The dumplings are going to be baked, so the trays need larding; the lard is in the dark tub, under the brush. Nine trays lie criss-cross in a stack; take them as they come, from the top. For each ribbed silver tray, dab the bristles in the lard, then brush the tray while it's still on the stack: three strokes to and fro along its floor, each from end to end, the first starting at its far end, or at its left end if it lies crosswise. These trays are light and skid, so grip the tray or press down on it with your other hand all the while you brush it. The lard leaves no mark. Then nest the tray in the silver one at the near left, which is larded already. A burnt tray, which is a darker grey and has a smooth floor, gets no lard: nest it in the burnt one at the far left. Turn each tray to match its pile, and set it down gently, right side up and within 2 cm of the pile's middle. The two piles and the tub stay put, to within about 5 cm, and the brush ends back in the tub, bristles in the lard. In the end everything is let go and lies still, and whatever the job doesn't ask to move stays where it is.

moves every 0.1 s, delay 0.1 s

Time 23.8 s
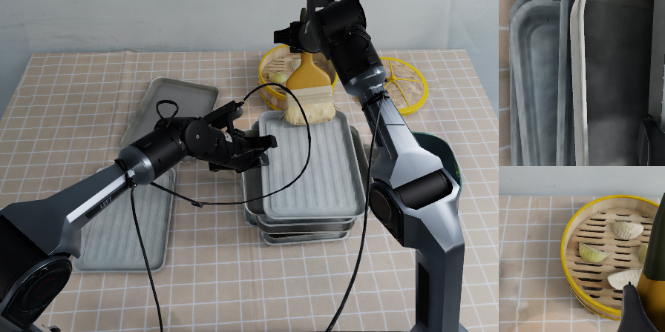C560 R532616393497571570600501503031 L511647339557578526580440503006

R501507500
R500513500
R500511494
R500504489
R500505472
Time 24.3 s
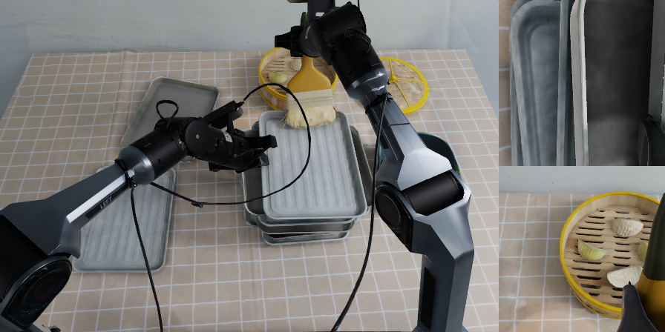C560 R533618392497570571600501503031 L511647339557578526580440503006

R500507458
R498507443
R497507434
R498506430498500500490
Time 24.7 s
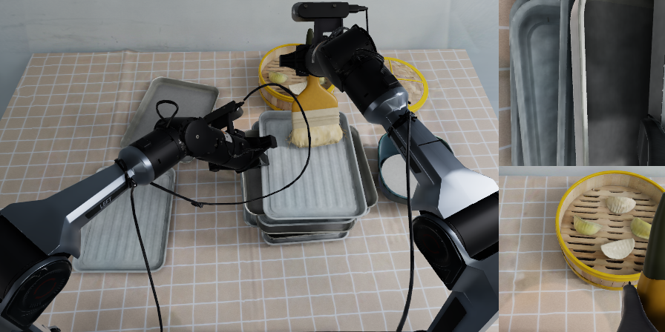C560 R534618377498571571600500502031 L511647339557578526580440503006

R498506428
R499504436
R500503442
R500503458
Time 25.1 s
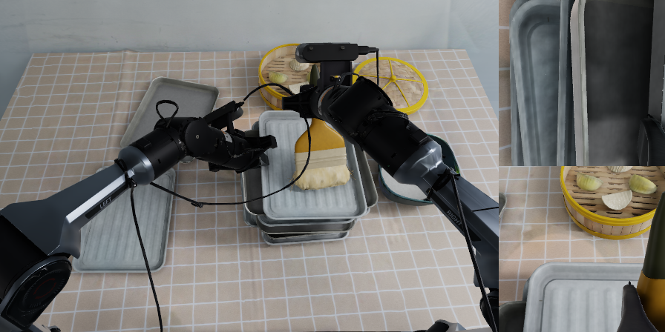C560 R534618353498571570600500503031 L511647339557578526580440503006

R501504470
R501506491
R501507506
R500506527
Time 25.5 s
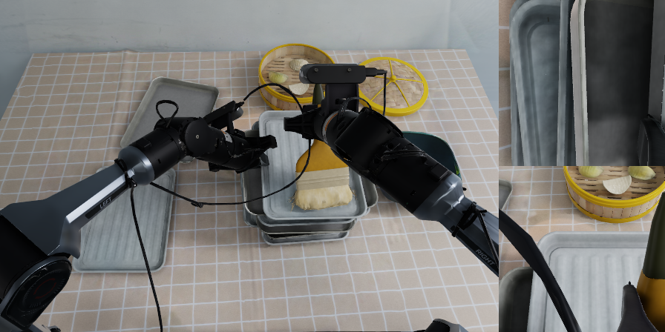C560 R534618345498570571600501502031 L511647339557578526580440503006

R498505544
R496503561
R494502570
R494502575
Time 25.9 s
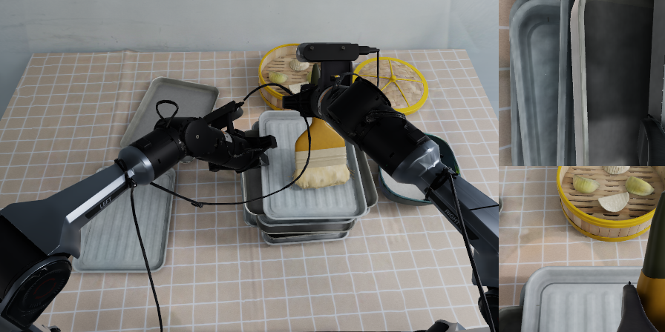C560 R534619360499571571600500501031 L511647339557578526580440503006

R494502575500498500490
R496504567
R497505559
R498505542
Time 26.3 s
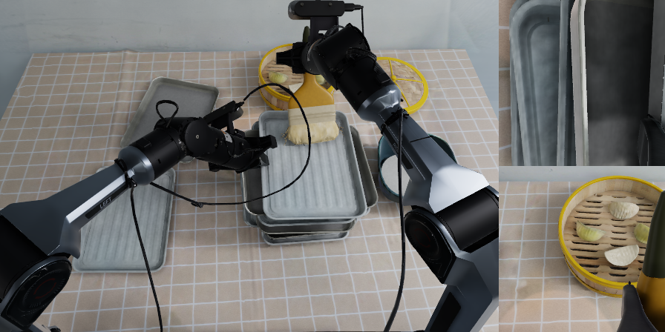C560 R533619385498570572600500502031 L511647339557578526580440503006

R498506528
R498505506
R498503491
R499504471
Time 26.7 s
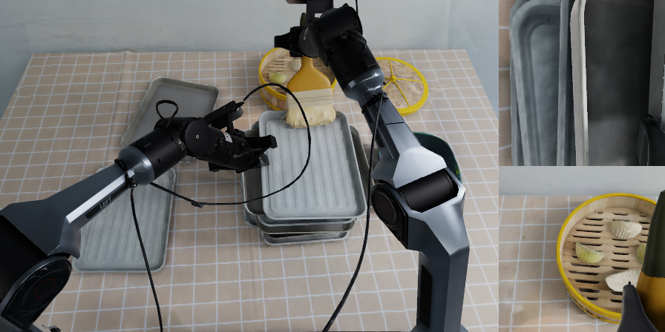C560 R533620393499571571600500502031 L511647339557578526580440503006

R500504457
R498502442
R497501433
R497501428
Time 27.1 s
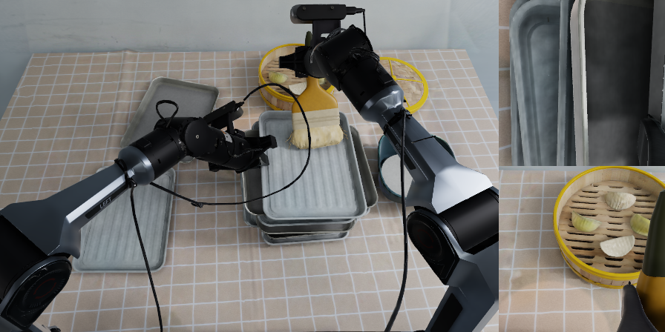C560 R534620378499572569600499502031 L511647339557578526580440503006

R498501428
R498502435
R499503442
R499503458500500501490
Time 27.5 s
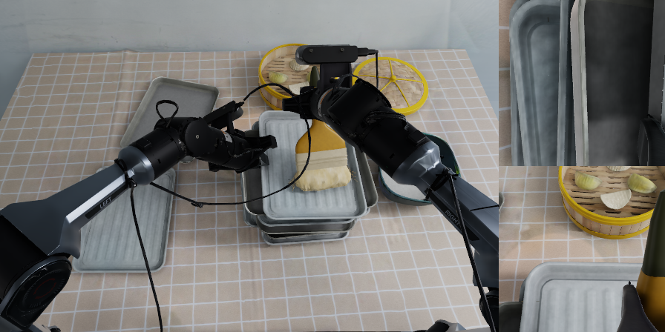C560 R534620354498571570600500503031 L511647339557578526580440503006

R500503470
R501490486
R502476497
R516467507499504498490
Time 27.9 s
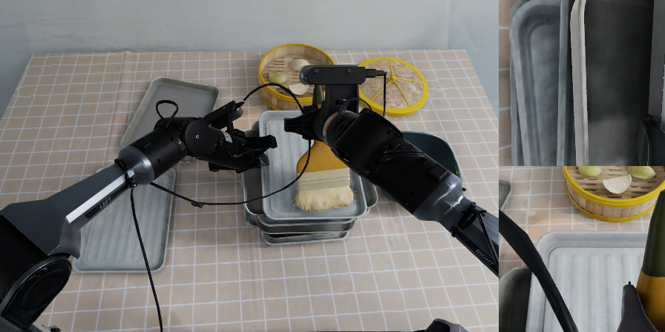C560 R534617345498570571600501502031 L511647339557578526580440503006

R529465513500506499490
R553478517500513498490 L500499500
R569489518500518498490 L500498500
R578493516501520499490 L500490500
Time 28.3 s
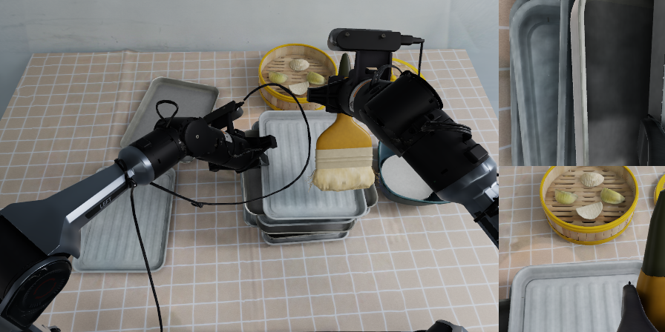C560 R546606350505568573600501492031 L511647339557578526580440503006

R580491515502521499490 L500482500500500499495
R564491512502516499490 L499477500
R547492510502511500490 L499476499
R525495508502505500490 L499481499
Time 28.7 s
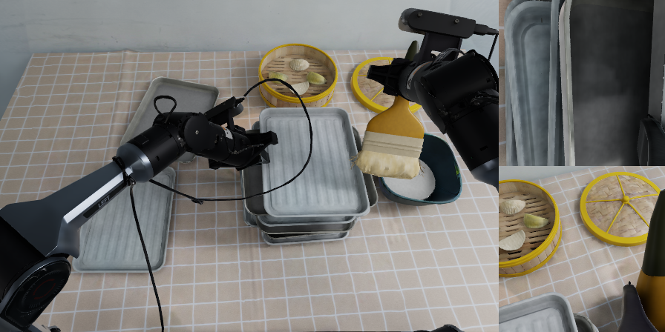C560 R572604354523567571595500469031 L511644339557578526580440503006

R508498506 L499488499
R499500504 L499492500
R497501504 L499494500
R497501503 L499494500
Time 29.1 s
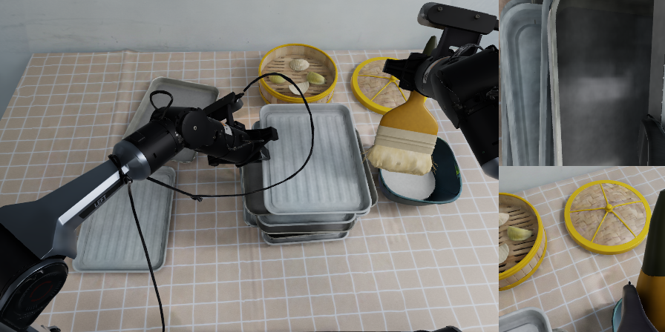C560 R576602355526566571594500466031 L511641339557578526580440504006

R497501503 L499494500
R497501503 L499494500
R498501503 L499495500
R499501502 L500497500
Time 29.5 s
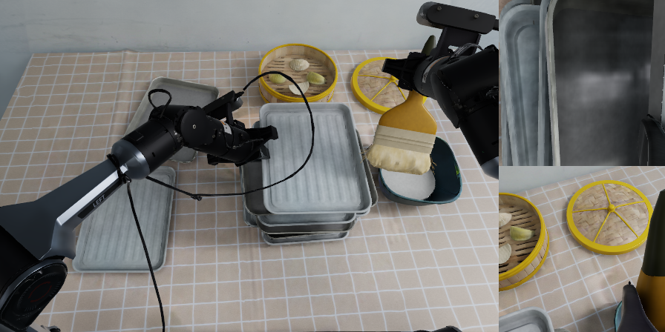C560 R576602355525566571594500467031 L511640339558578526580440503006

hold
hold
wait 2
R506504503 L487501498
R513508506 L475501496
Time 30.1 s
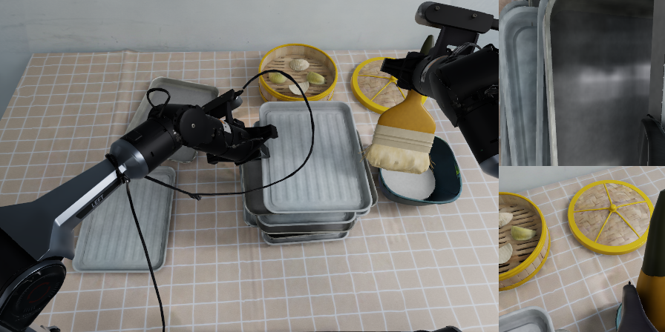C560 R576603356524566571594500467031 L511639339558577526580440503006

R524517512 L452503491
R533526515500500499490 L438505487
R539532519 L428507485
R542534520500499499490 L426506484
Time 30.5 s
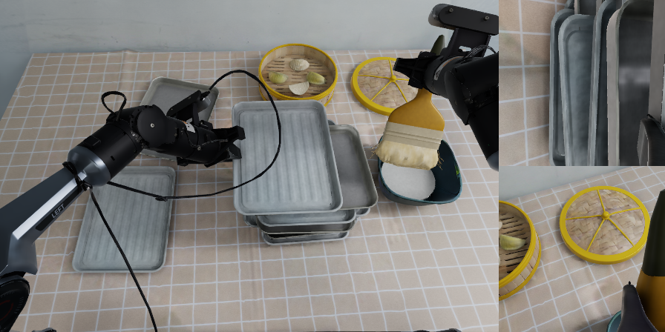C560 R584607360525565572594501467031 L494639338557577528580440504006

R543535521501499499490 L425506483499503500495
R543535520 L426506482499504500495
R536540518 L427507481498504500495
R530545515501500499490 L428508480497504499495
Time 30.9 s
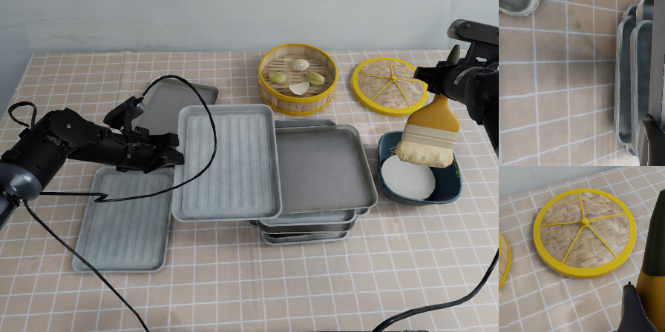C560 R599618367525564573594501467031 L466638334556577529580440503006

R517550508 L430515479497504498495
R508552503 L432522479497504498495
R503545500 L438534479497504498495
R502536500 L442544481497503497495
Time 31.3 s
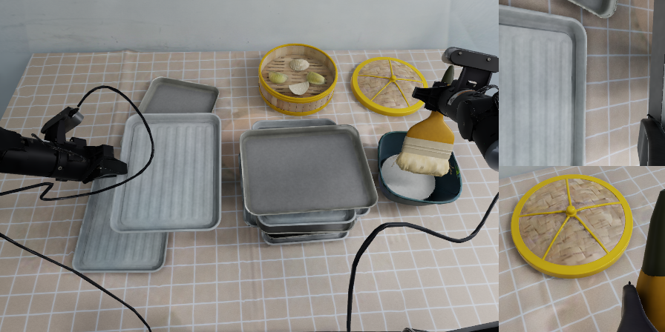C560 R604634370525564573595500468031 L440641330555578530582442502006

R502526499 L446553483496503496495
R501520498 L448557484496504495495
R501517497 L458554485496504494495
R501517497 L466552486497504495495
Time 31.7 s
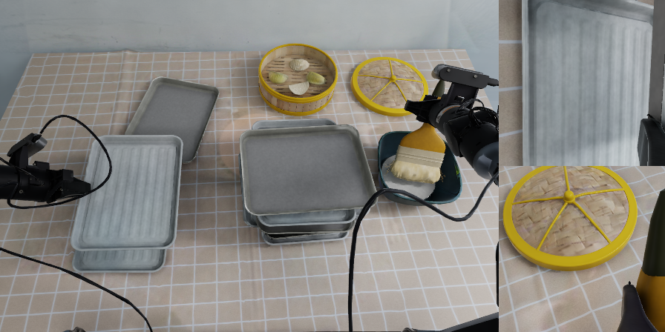C560 R604643371525563574595500468031 L418656327554579529582443502006

R501513497 L481545488497503496495
R501509497 L494540490497503497495
R501505496 L504526491497502496495
R501506496 L509516492497502495495
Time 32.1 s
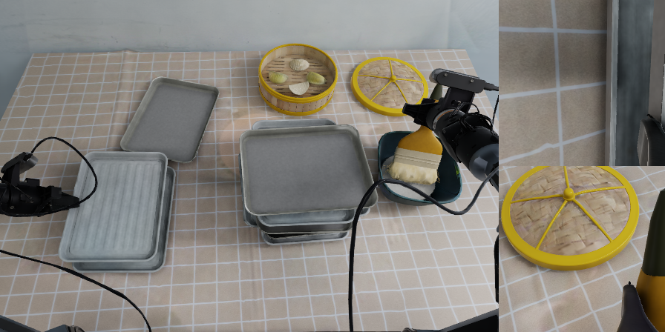C560 R605645371525562574594501467031 L409669325554580528583444500006

R501506496 L510509492497501494495
R501506495 L511507493497501494495
R501506496 L511507493497501494495
R501506496 L511507492497501494495
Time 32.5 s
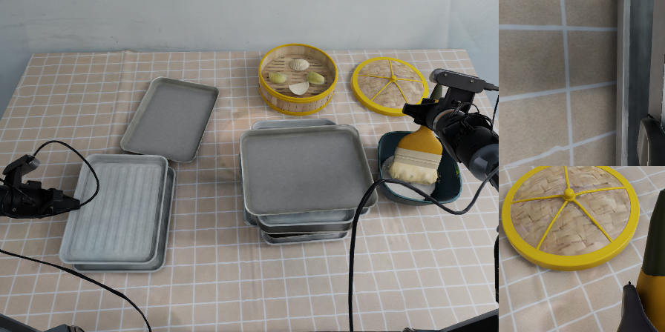C560 R605645371525562575595501468031 L408670325554580527583444500006

R501505496 L510505494497501495495
R501505496 L507502496498501496495
R501505496 L505500498
R501505497 L504499499
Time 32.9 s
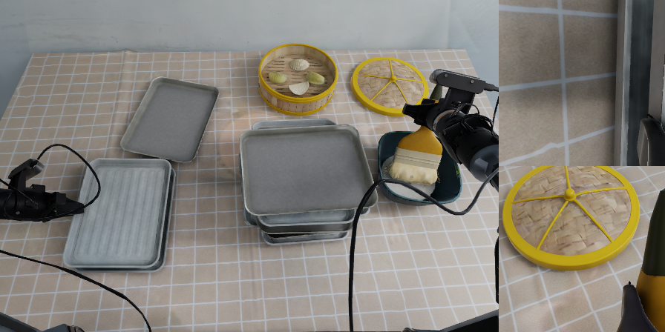C560 R604645371525561575595501468031 L410672323557579525581441501006

R501505498 L502499499
R501504498
R501504498
R501504498
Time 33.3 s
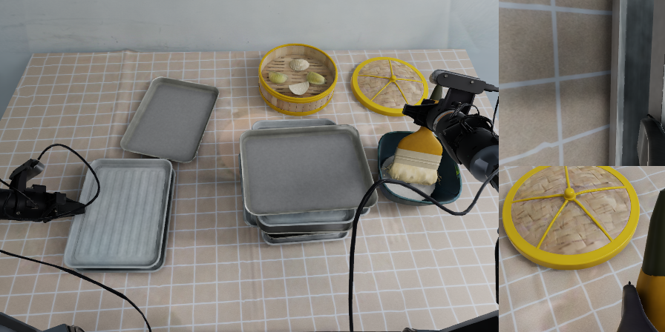C560 R604645371525562575595501468031 L411672323558578525580440501006

R501504498
R501503499
hold
hold
R500498502
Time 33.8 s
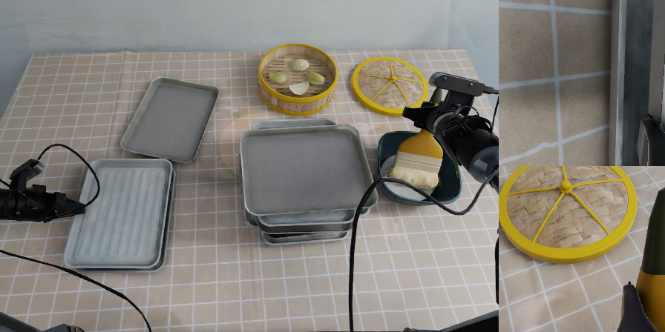C560 R605646370526563573594500467031 L411672323558578525580440501006

R500498502
R500498502
R500498502
R500498502
R499498502
R500498502
R500486502 L500504500
R500474502 L500509500
R500453503 L500511500
R500431506503499500490 L499512501
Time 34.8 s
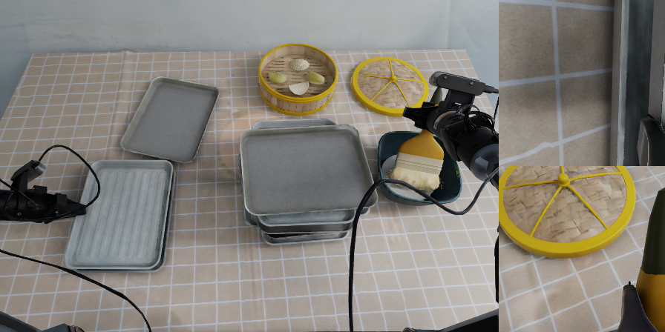C560 R605646369526566570594499466031 L411673323559577524580439501006

R499427506505498500490 L498509502
R499435504506498499490 L497507503
R499456501505499499490 L497504503
R499471500505500499490 L498503502
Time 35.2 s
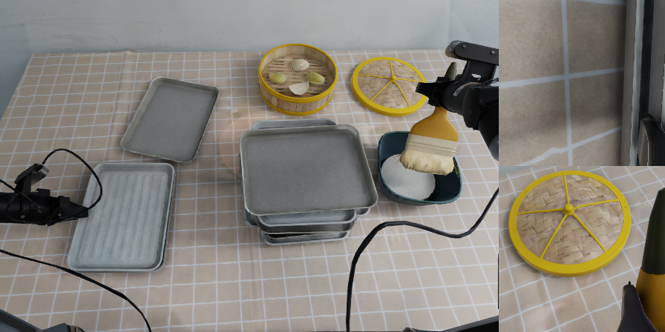C560 R605630371524567570595500467031 L411676322559577524579439501006

R499477500505500499490 L498500502501499501515
R499478501506500499490 L499498502501499501515
R499477502506500499490 L500497502501499501510
R499477502506499499490 L500498501
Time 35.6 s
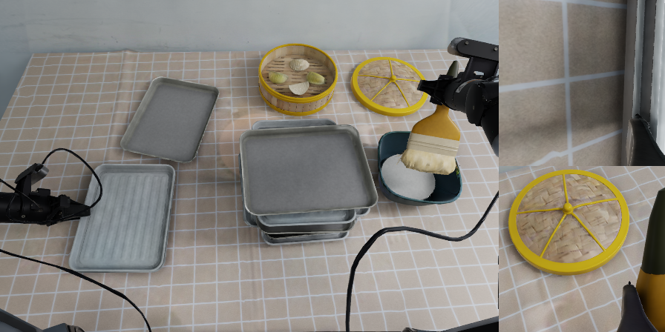C560 R605629371524567570594500467031 L412676323559577525579439501019

R499480502505499499490 L494493498
R499487501504499499490 L488489496
R500494501 L485480495
R500498501 L483472494501501503500
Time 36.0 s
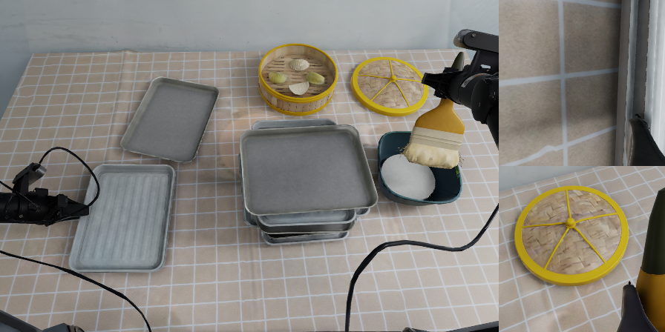C560 R605624371524564573595501467031 L411673322560576525578438502019

L496462495504502508500
L509456495507503511500
L527448495511507515500
L543445494513511517500
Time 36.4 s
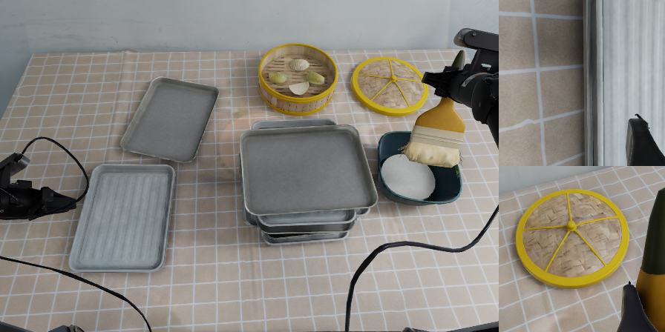C560 R605624371524563573595501468031 L411660322555578529582443497019

L556447492515517516505
L561451492515521516505
L566464491513527513500
L569474492511531510500
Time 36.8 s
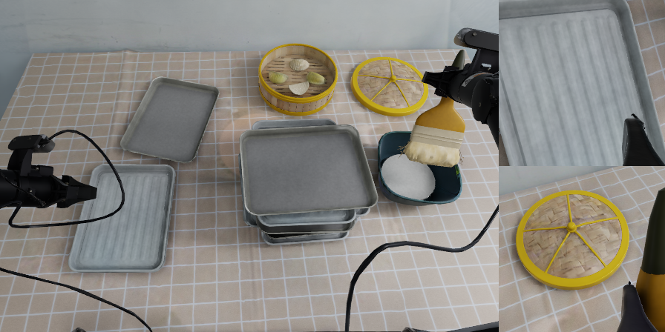C560 R605624372524563574595501468031 L431642320549581532586459470023

L570484494513530512500
L571490497516527514500
L570494500520524515500
L569495503522522515500
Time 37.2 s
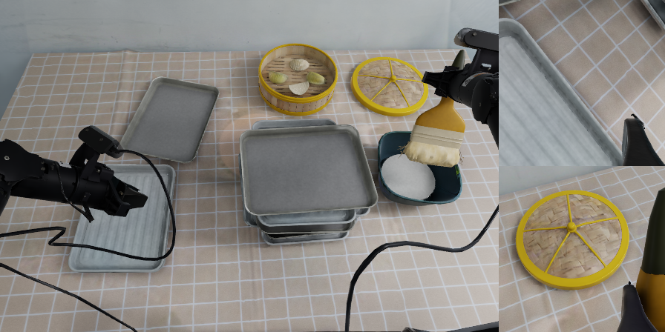C560 R605624372524563574595501468031 L457638315550584521572473436023

L571494504524522514500
L574492505525522513500
L578493507525522512500
L581494507524522511500
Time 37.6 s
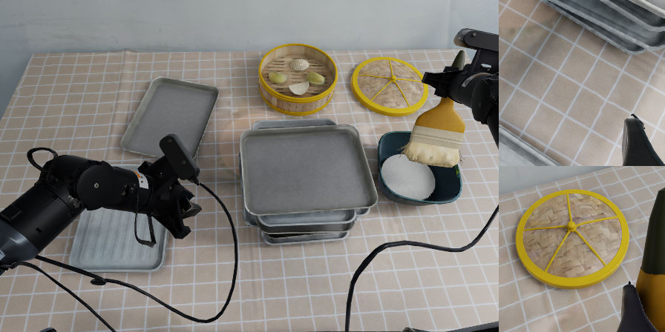C560 R605624371524563573595501468031 L482639312543587524551499414023

L583496506523522510500
L584498505522521509500
L583502504520519507500
L582504503519518506500
